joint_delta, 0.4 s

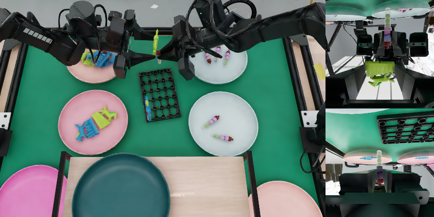R joints -39 114 62 16 -36 -22, 231 -15 87, -4 88 -46, -100 -5 0, 10. L joints 41 117 53 59 47 6, 217 8 144, -13 -99 -6, 99 -13 5, 54. Camera -220 -14 749, 39 -1 -92, -1 -100 0

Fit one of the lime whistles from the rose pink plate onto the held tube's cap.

R504500485541490505490 L497510502540481459460
